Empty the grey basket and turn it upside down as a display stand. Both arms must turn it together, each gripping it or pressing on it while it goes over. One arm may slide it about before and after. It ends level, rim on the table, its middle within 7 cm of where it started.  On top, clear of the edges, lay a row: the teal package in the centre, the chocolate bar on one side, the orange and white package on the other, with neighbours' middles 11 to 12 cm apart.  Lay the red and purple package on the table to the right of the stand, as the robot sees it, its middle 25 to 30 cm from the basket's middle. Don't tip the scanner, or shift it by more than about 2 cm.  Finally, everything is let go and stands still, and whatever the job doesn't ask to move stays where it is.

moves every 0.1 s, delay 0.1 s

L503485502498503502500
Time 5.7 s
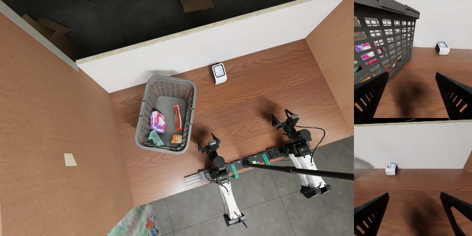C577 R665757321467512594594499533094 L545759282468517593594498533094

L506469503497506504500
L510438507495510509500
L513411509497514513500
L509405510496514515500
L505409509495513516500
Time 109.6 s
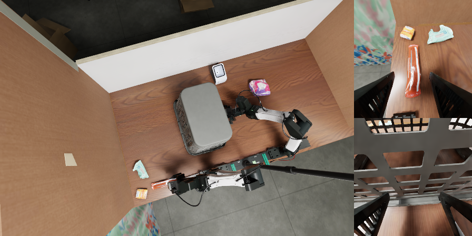C577 R577787317419555481478501598092 L492777207427566483478501598070

R499496502
R500497501
R499497500
R500497500
R500497500
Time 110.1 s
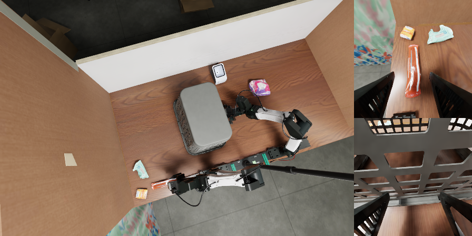C577 R576786318418555482478500598092 L492777207427566483478501598070

R500497499
R499497499
R499497498
R499497499
R500498499
R500498499
R500498499
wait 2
R502502499
R502502499
R493502496500501500500
R484502494500501501500
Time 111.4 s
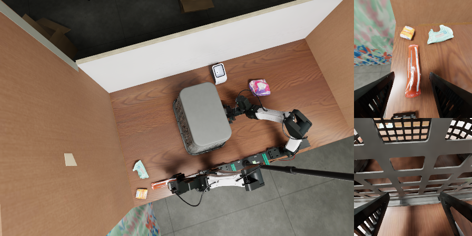C577 R576785318418553481477500597092 L492777207427566483478501598070

R475503491499502501500
R469507487498503500500
R462513485497505498500
R458518483496507497500
R452521479496508497500
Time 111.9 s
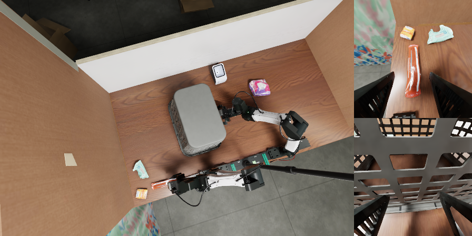C577 R564780315413547483478496598092 L492777207427566483478501598070

R450521479495510497500
R449522482495511497500
R449521486496512498500
R452521490496511498500
R457521494497511498500
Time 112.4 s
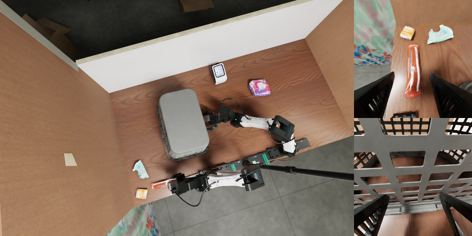C577 R541780306410542486483498599092 L492777207427566483478501598070

R467521497498510497500
R474521499499510497500
R485521502499508496500
R494521504499507495500
R499521506499507495500
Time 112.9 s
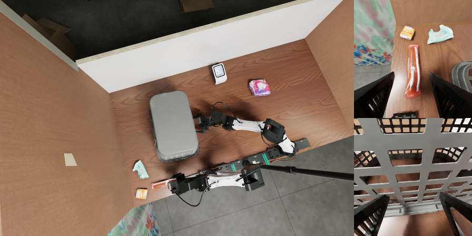C577 R528781302409539489487499599092 L492777207427566483478501598070

R501521506499506495500
R501521506499506495500
R501521506500506495500
R501521506500506495500
R502520506500505495500
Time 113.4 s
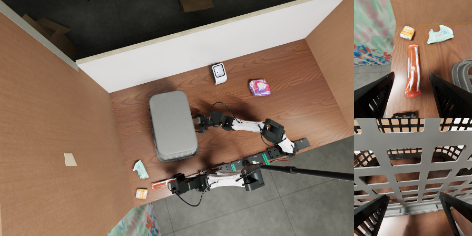C577 R528781302408539490489500599092 L492777207427566483478501598070

R504519505500504495500
R505519505501503495500
R505519504501503495500
R505519504501503495500
R505518504501503496500
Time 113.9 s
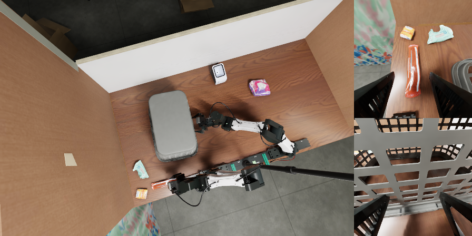C577 R527781302408539491491500600092 L492777207427566483478501598070

R505518504501502496500
R505518504501502496500
R505518504501502496500
R505518504501502496500
R505518504501502496500
R505518504501502496500
R505518504501502496500
R503510502500501498500
R501502500500500500500
R504500500
R507499501
R512498501
R516497501
R516496499
R518495498
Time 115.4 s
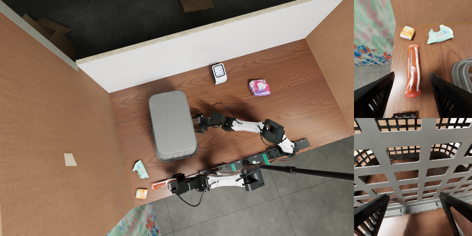C577 R528781302408539493493501600092 L492777207427566483478501598070

R517492499
R515482499501497502500
R512471499502496505500
R512465500502496506500
R508460500503495508500
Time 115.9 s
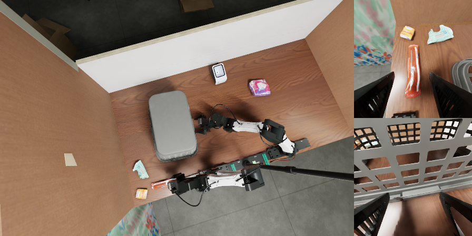C577 R534789302411546494495504600092 L492777207427566483478501598070

R504458501503495508500
R503460499503495508500
R502462498503495508500
R502462498502495508500
R502462498502495508500
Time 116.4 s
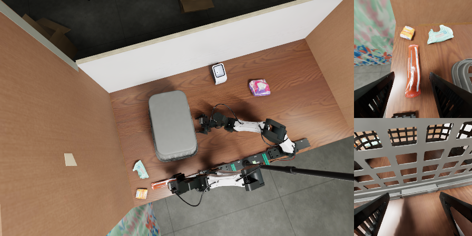C577 R535788303411546495495503600092 L492777207427566483478501598070

R501465498502496507500
R500473497501496506500
R500487496500497503500
R501499496
R502504498
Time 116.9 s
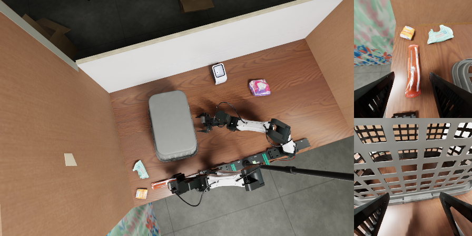C577 R535778303408539493492500600092 L492777207427566483478501598070

R501503499
hold
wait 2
L493511499501499498500
L486523498501499496500
L482535498502499492500
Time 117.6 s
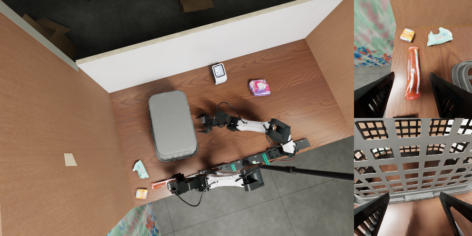C577 R535779302409540492491501600092 L490777207425564483478500598070

L482540498503498490500
L481532497502498494500
L479525495501498497500
L480516494
L484511495
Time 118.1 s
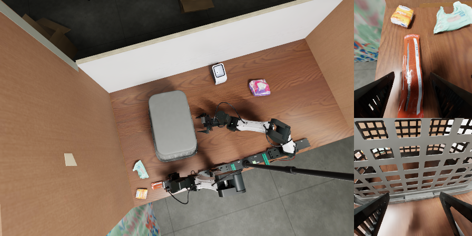C577 R535779302409540492491501600092 L485794207433573485479500598070

L487503496500498502495
L489498496500498502495
L491496496500498502492
L491496496500498501492
L491496496500498501492
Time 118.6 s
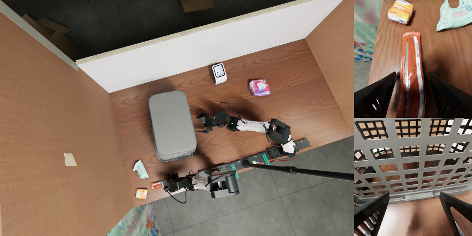C577 R535779302409540492491501600092 L483797207433573485479500598061

L491496496500498501492
L494497497500498501492
L498499497500498500492
L500500498500498500492
L500500499500499500492
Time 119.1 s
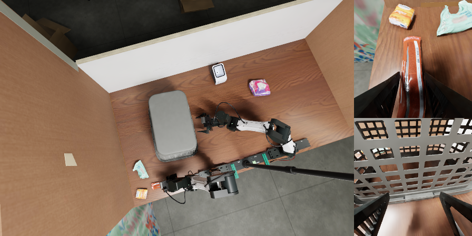C577 R535779302409540492491501600092 L481796206433572484477500597046

L500500499500499500492
L500500500500500500492
L500501500500500500492
L500501501500500500492
L501501501500500500492
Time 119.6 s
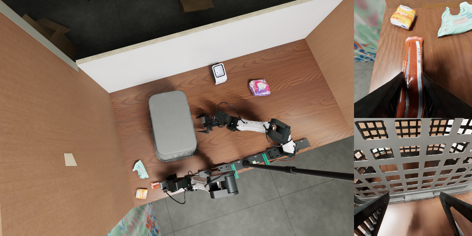C577 R535779302409540492491501600092 L481796206433572484476500597036

L501501501500500500492
L501501501500501500495
L501501501500501500495
R513495504 L500490501500501500506
R527490508501500499500 L499480501
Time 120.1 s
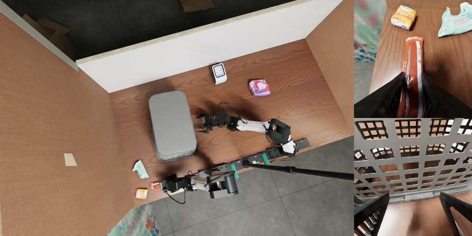C577 R536779302409540492491501600092 L481796206433572483476500597034

R542482522504502496500 L497458504500499501500
R548472534507502496500 L492439505500498504500
R556470550511503492500 L486416509499495508500
R563477560513503487500 L487407512498493509500
R569483566515502483500 L494405517498492508500
